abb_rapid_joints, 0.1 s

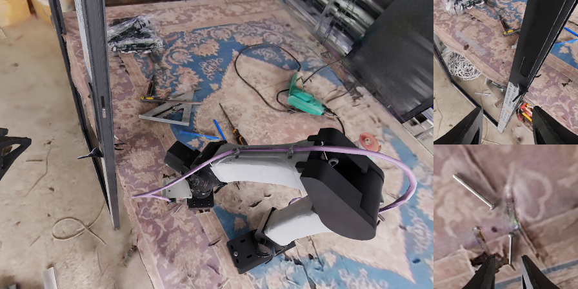R joints 36 89 40 -41 0 -37, 177 -122 26, -2 0 -100, 95 -30 -1, 20. L joints 12 68 67 -49 42 38, 310 198 297, 60 -56 -57, -68 -74 2, 39. Camera 22 23 675, 40 -36 -84, -38 -90 20
T_ROB_R: MoveAbsJ [35.8,89.4,40.0,-41.5,-0.4,-36.5], vmax, fine, tool0;
T_ROB_R: g_MoveTo 19.9;
T_ROB_L: MoveAbsJ [11.6,67.8,66.6,-49.2,42.1,37.9], vmax, fine, tool0;
T_ROB_L: g_MoveTo 38.5;

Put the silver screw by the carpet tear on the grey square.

T_ROB_R: MoveAbsJ [36.2,89.3,39.9,-41.1,0.0,-35.9], vmax, fine, tool0;
T_ROB_R: g_MoveTo 20.1;
T_ROB_L: g_MoveTo 38.0;
